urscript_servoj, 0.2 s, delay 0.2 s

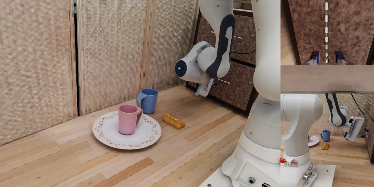R joints 4 25 -31 -137 -100 125 117, 382 -372 153, -7 -96 -28, -2 -28 96, 37. Camera -153 626 505, 68 -62 -41, -64 -76 9
servoj([0.0778, 0.4425, -0.5468, -2.3918, -1.7492, 2.1812, 2.0401])
rq_move(137)

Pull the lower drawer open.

servoj([0.0452, 0.4694, -0.5550, -2.3596, -1.7708, 2.2228, 2.0374])
rq_move(139)
